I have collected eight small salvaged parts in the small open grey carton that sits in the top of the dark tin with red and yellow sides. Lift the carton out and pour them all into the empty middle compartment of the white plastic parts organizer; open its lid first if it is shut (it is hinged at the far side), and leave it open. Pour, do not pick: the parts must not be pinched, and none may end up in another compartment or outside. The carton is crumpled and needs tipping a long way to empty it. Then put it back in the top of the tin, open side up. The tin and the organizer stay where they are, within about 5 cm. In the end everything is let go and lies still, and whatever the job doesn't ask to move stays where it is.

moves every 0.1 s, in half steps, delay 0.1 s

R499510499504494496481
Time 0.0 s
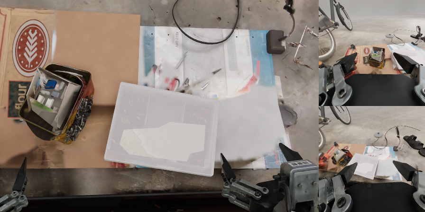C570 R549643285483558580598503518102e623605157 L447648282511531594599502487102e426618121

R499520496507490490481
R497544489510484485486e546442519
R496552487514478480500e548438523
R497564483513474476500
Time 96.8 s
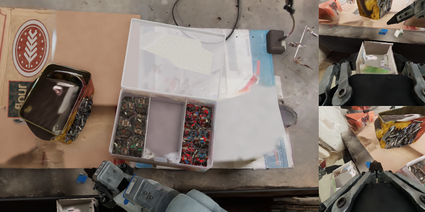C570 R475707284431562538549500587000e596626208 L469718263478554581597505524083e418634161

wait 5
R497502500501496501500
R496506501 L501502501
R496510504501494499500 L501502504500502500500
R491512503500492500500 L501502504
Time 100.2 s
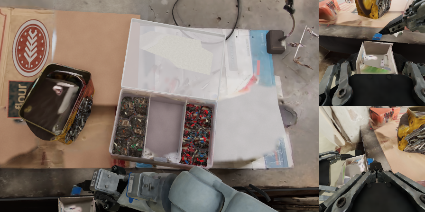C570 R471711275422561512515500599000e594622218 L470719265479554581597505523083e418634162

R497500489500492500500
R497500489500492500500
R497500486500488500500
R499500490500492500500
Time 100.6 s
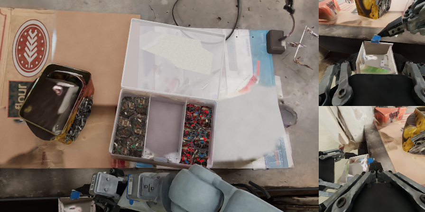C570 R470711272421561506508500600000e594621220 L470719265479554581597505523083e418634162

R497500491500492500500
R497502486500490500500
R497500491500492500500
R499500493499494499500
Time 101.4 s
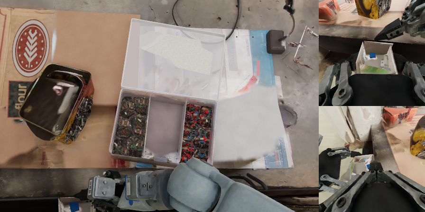C570 R469711269421561500499500600000e593620222 L470719265479554581597505523083e418635162

hold
R507494507499508499500 L506500500
R514488514499514499500 L508500500
R520480523499524501500 L514498500
R522476529499530501500 L517498497
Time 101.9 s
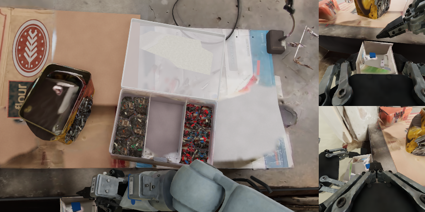C570 R472709273422562507509500600000e596620219 L471718265478554581597505523083e420635162

R527482527500532503500 L523500497
R524488524501532504500 L521502496
R527498522500534503500 L521500499
R524498519500530503500 L518500499
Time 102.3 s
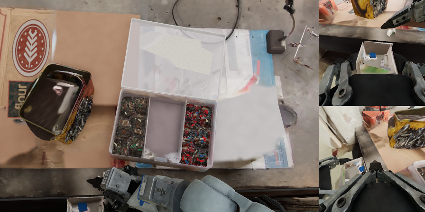C570 R478708279425561526533499595000e600621212 L476718264479554581597504523083e422636162

R514496511500518503500 L511500500
R513498510499516501500 L508500500
R514500514499518501500 L508500500
R514500509500516503500 L511500500
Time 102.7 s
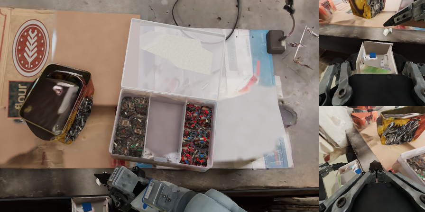C570 R481707282429560536545500589000e602623207 L478718265479554581597504523083e424637163

R514500509500514503500 L508500500
R510498507499510501500 L506500500e496500513
R508498509500510500500 L506500500e496500513
R510498510501512501500 L506500500
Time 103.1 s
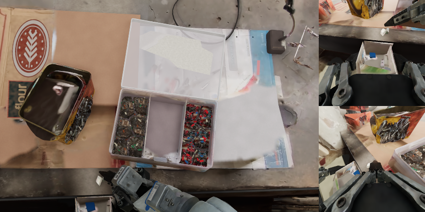C570 R484707284432560542552499585000e602624204 L480718265479554581597504523083e425637164

R508500506499512501500 L504500499
R503498503499506501500 L504500499
R499496501
hold
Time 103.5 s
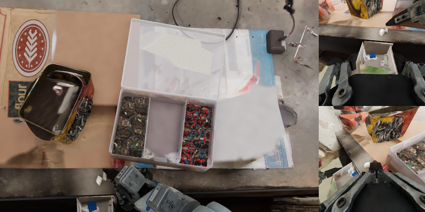C570 R485708285434560545556500583000e602625202 L480718265479554581597504523083e425637165

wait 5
R501502501501504501500 L501500501
R506504503501508504500
R510510502501510504500 L504500501
R514516503503512503500
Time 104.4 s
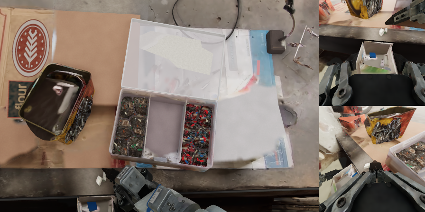C570 R486708285434557549560501580000e602625200 L481718265478554581597505523083e425637165

R510514502503508503500
R506514500 L501500501
R506514503
R501510496500494500500 Le494500511
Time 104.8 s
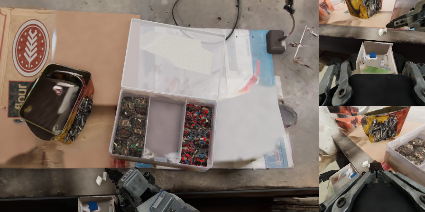C570 R486710285435555552562501578000e601626199 L481718265479554581597505523083e425638165

R499508490500484500500 Le491500511
R502506490500480497500
R503506492501478496500
R500504489501478499500
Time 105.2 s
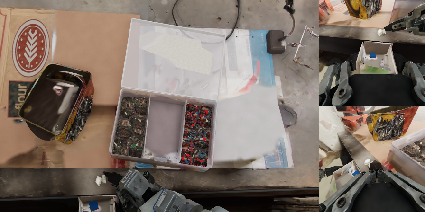C570 R485710283428555542551501586000e602625201 L481718265479554581597505522083e425638166

R502506490501482499500
R502506490500484497500
R499504487500484497500
R501504493501486499500
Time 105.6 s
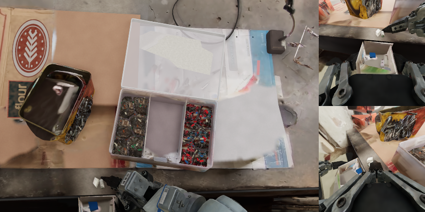C570 R484710280423555533540501592000e603623205 L481718265479554581597505523083e425638166

R503506494501490499500
R506506497
R504504499
R504504501
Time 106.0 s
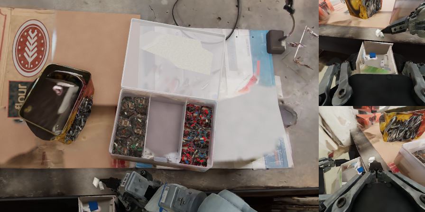C570 R484710279422555530536501593000e603622207 L481718265479554581597505523083e425638167

R503504500
R503504500
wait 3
R501500499500496497500 L501498501
R501500493500490497500
R500500489500486497500
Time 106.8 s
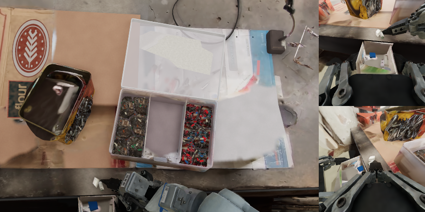C570 R484710278422556527533500594000e603622208 L481718265478554581597505523083e425638167

R500502486499482496500
R502502490500486497500
R501500493500486497500
R500502483499482496500
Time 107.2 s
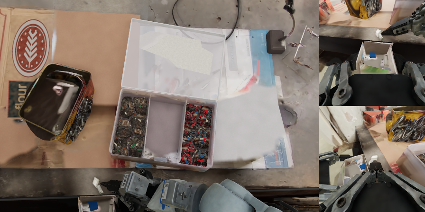C570 R484711276420558519523500597000e603620211 L481718265478554581597505523083e425638167

R500500492500488497500
R499500490500488497500
R499502482499482496500
R499500490500486497500
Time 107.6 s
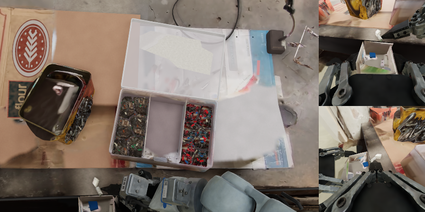C570 R484711273420560510512500599000e603619214 L481718265479554581597505523083e425638167

R500500492500486497500
R500502483499482496500
R499500490500486497500
R499500493499490499500
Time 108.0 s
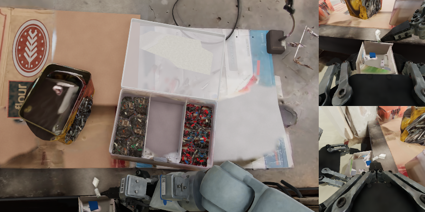C570 R484711271421561502503500600000e602618218 L481718265479554581597505523083e425638167

R499502490499490499500
R499500496501494499500
hold
hold
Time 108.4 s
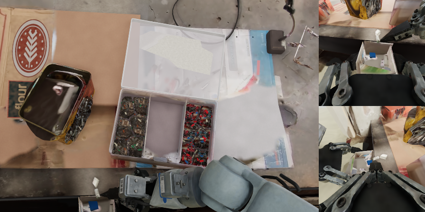C570 R484711270421562499499500600000e601617219 L481718265479554581597505523083e425638167

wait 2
R503494503499506501500
R507490507497514500500
R507488516497526500500
R501486521499534501500
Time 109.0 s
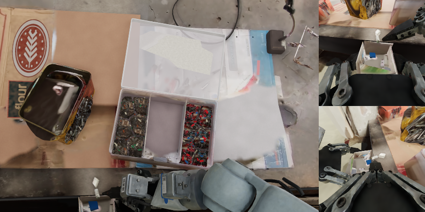C570 R486710273422562507509501600000e603617216 L481718265479554581597505523083e425638167

R494488523500536503500
R491492525500536503500
R490492527499536501500
R490494527499534501500
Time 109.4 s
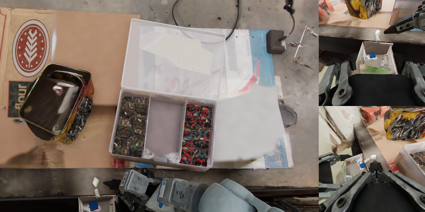C570 R486709279427562527535500594000e604620209 L481718265479554581597505523083e425638167

R489492514500520503500
R487498507499514501500
R489502511500514500500
R482502507500514500500
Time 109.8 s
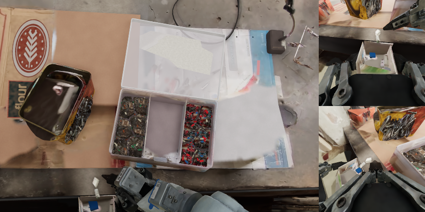C570 R484709282431562537547500588000e602623206 L481718265479554581597505523083e425638167

R484504507499512501500
R489500506499508501500
R491504506
R491506503500506500500
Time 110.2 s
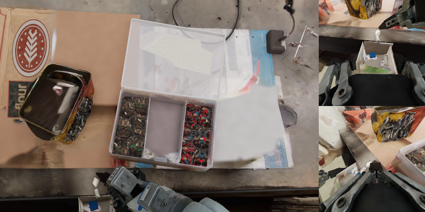C570 R481709283433562540552500586000e600625204 L481718265479554581597505523083e425638167

R490506501
R496504499
hold
hold
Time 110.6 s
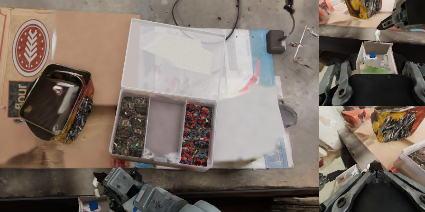C570 R480710283433562542553500585000e599626204 L481718265479554581597505523083e425638167

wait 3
R501504501500498500500
R501506501
R500504497501490501500
R494502489501482501500
R501502493500486500500
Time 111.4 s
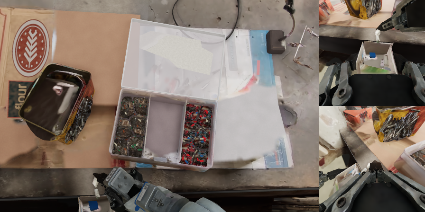C570 R480711282430561537548501588000e599625205 L481718265479554581597505523083e425638167

R503500492500486500500
R499500487500482500500
R500502492501486499500
R500500492501486499500
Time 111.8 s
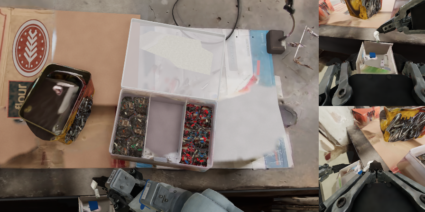C570 R480711280427561530539501592000e600623209 L481718265479554581597505523083e425638167

R499500484500482500500
R502500490500486500500
R503502492501486499500
R500502486501482499500
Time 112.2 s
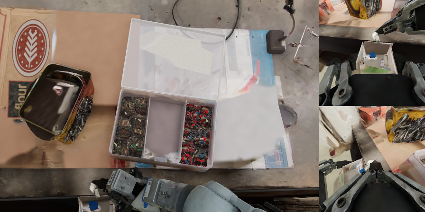C570 R479711277424561522529501596000e600622212 L481718265479554581597505523083e425638167

R500500492500488500500
R501500493500488500500
R499500484500484500500
R500500492500488500500
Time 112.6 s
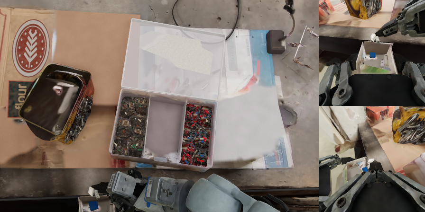C570 R479711275423562514519501598000e600621214 L481718265479554581597505523083e425638167

R499500490500486500500
R497500486500482500500
R499500493503488500500
R500500492501488499500
